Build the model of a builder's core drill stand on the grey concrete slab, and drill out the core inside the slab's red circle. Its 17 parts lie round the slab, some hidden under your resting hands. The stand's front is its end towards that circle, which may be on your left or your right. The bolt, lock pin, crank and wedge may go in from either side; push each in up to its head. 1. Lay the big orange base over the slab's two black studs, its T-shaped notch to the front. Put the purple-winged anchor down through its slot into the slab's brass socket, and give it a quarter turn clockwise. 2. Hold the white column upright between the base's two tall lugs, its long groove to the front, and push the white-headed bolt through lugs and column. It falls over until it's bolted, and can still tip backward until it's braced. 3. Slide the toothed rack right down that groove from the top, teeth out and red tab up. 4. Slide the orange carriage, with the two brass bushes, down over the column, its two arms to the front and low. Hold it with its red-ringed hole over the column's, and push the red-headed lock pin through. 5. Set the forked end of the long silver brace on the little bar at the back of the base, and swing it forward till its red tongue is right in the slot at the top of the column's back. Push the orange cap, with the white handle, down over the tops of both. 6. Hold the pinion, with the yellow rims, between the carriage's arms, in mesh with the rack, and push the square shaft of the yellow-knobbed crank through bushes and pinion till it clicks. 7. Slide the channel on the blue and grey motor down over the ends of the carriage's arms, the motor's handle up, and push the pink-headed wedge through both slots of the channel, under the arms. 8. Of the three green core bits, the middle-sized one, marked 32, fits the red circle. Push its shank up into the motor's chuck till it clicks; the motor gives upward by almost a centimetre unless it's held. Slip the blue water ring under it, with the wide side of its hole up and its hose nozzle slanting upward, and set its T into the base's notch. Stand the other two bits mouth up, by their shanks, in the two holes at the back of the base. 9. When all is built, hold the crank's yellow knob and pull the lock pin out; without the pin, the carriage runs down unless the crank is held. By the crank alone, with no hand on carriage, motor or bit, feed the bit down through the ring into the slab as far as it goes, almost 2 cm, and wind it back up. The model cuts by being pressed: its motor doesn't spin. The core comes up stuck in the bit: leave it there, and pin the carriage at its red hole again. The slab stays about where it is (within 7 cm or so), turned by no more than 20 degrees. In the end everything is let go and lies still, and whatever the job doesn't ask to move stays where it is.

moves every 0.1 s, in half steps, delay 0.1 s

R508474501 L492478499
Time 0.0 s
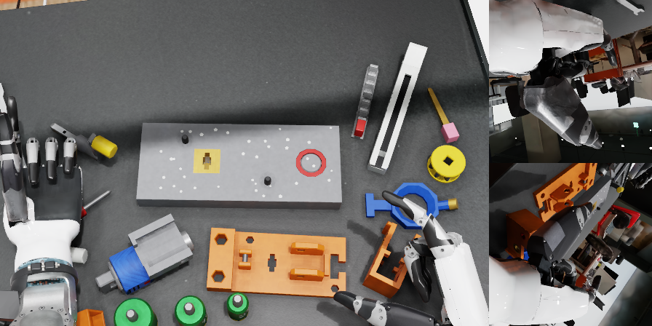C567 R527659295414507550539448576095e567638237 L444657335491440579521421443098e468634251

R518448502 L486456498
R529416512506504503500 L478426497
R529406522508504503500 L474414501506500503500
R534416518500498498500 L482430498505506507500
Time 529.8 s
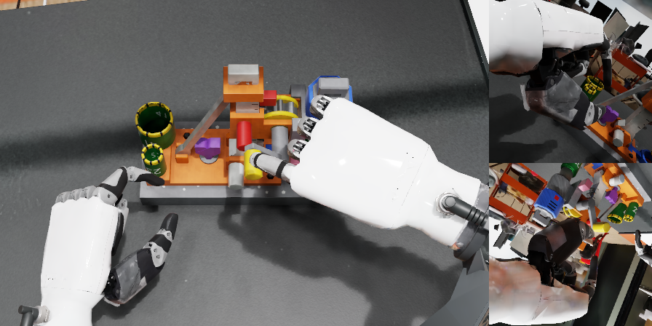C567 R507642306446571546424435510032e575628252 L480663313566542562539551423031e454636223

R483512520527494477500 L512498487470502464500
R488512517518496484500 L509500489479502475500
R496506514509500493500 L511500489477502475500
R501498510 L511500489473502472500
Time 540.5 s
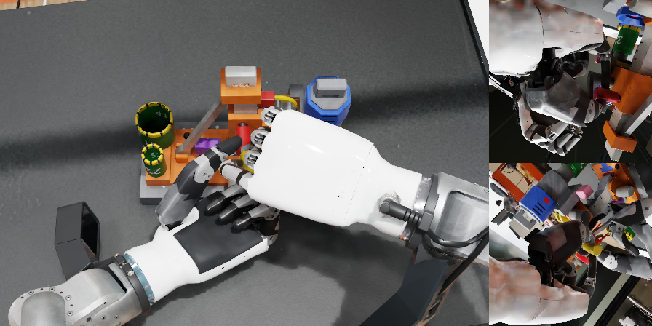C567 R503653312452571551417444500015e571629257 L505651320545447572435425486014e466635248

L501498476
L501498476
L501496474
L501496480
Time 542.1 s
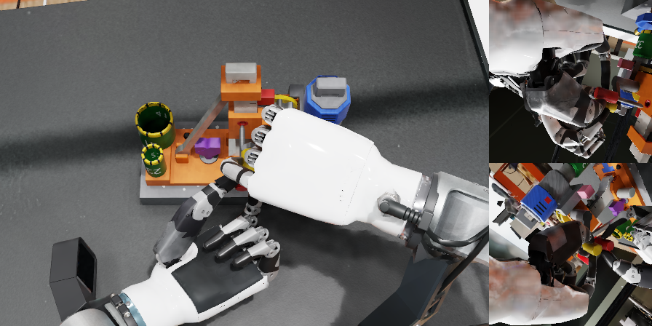C567 R503653312452571552417444500015e571629257 L505651312545447572435426486014e469641239

hold
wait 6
R506498501
R512496500
R518496500
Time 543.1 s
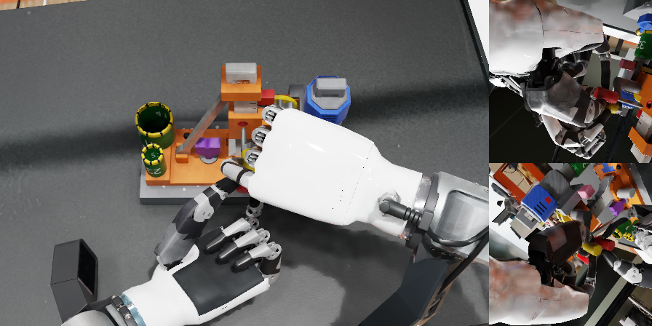C567 R503652312452571552417444500015e571629256 L505651311545447572434426487014e470641238

R520496501
R522498501
R522498501
R524502501
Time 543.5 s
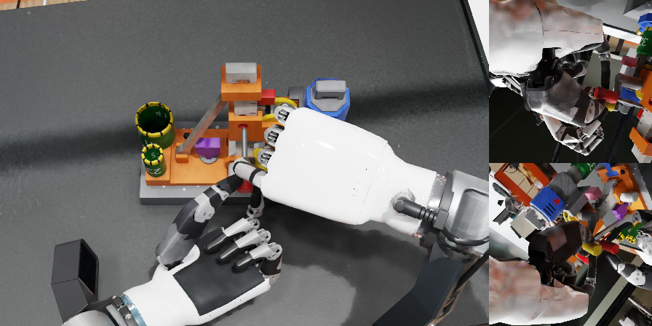C567 R506652312453571552417445499015e573628256 L505651311545447572434426487014e470641238

R524502501
R524506501
R524506501
R524510501
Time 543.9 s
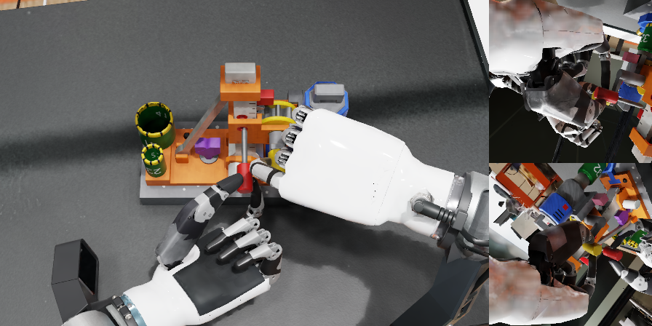C567 R511653312453571552417444500015e575627255 L505651312545447572434426487014e470641238

R524512501
R522514501
R522516503
R520518503
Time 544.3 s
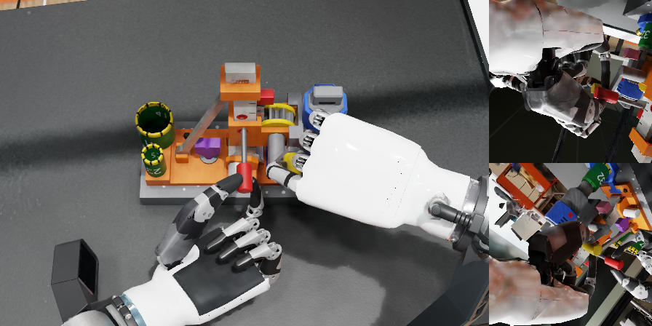C567 R514655312452571552417444500015e576626254 L505651312545447572434426487014e470641238

R520520501
R520522501
R518522502
R516524502
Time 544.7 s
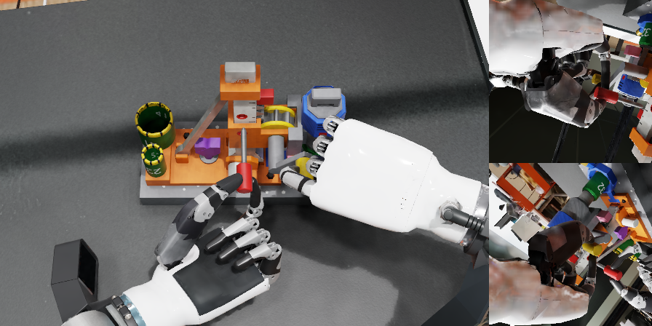C567 R516659312452571552417444500015e577626253 L505651312545447572434426487014e470641238

R516526500
R514528500501502496490
R512526500
R510524499500500498490
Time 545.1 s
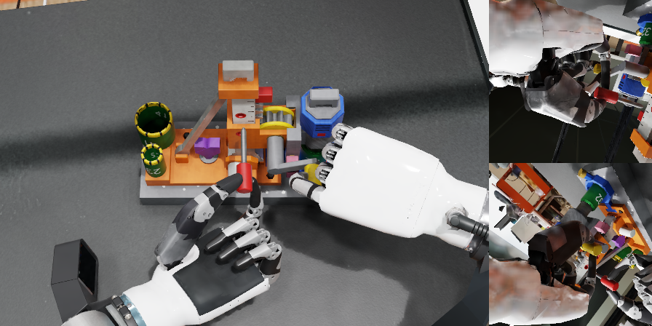C567 R519663312453572552416445500015e577626253 L505651312545447572434426487014e470641238

R510524499498502498490
R508526501
R508524501
R508526499
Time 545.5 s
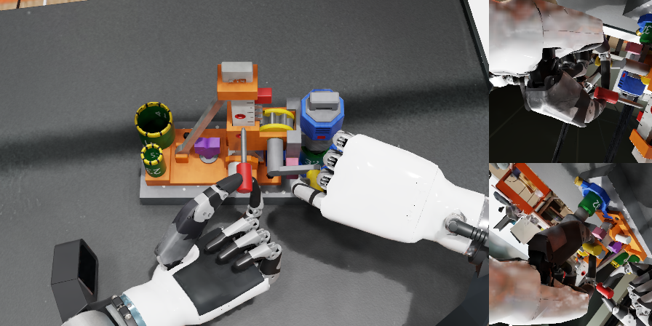C567 R519666312453572551416445501015e576627253 L505651312545447572434426487014e470641238

R508524499
R508526501e501494508
R506528501e501494510
R506528499498500500490
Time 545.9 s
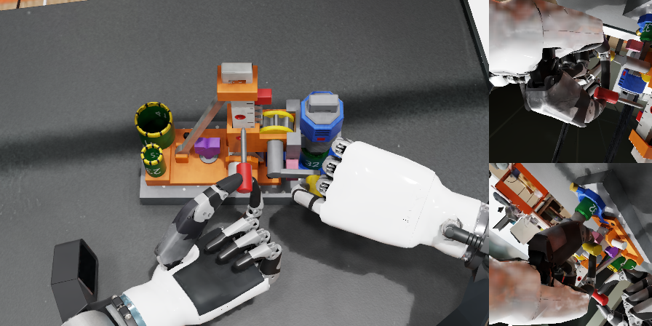C567 R519669312453572552416446500015e575627254 L505651312545447572434426487014e470641238

R504526499
R504526499
R504528497
R504522497
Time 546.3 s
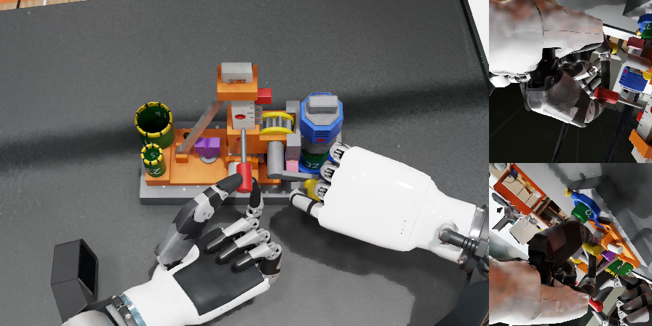C567 R519672312452571552417444500015e575627255 L505651312545447572434426487014e470641238

R504520497
R502522496e499494508
R502522496e501494510
R502522496
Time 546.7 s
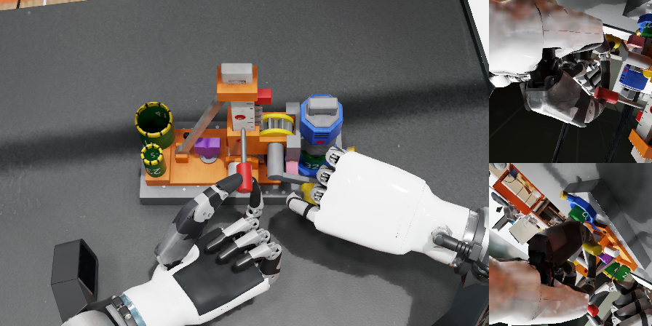C567 R518675312453571552416445499015e573627256 L505651312545447572434426487014e470641238

R501522496496500499490
R502520496
R505516495
R507512495
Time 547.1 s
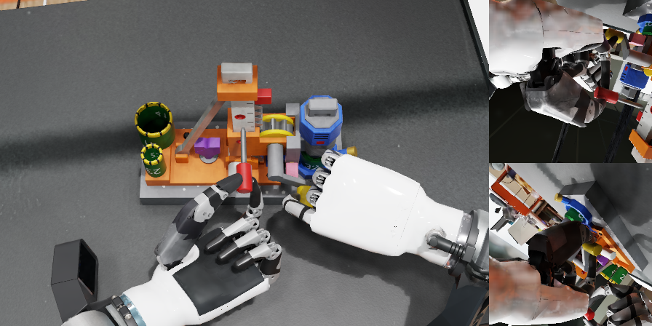C567 R517676312452571551417444499015e573627257 L505651312545447572434426487014e470641238

R507510495
R507510495
R507510495
R507510495
R506510497
R506508497
R504508497
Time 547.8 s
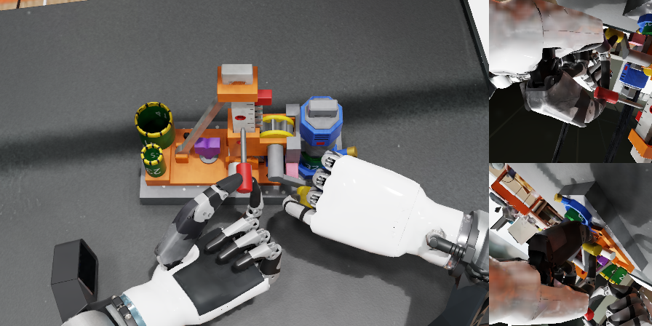C567 R518676312452571551417444499015e573627257 L505651312545447572434426487014e470641238

R504506497
R502506496
R502504496
R502504498
R502504498
R502504498
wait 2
R496508501
R491512505500500502490
R488516502
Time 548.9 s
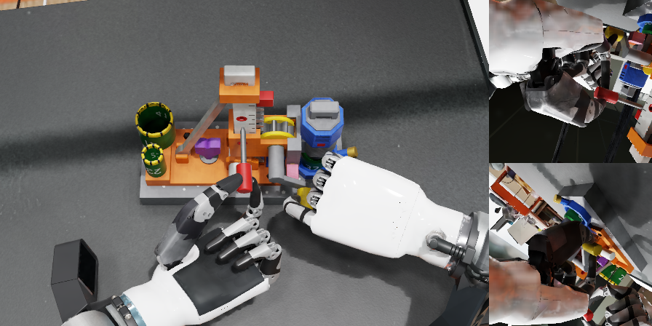C567 R517677311452571551417444500015e572628257 L505651312545447572434426487014e470641238

R488516498
R490514497
R488514497
R489516495498498498490
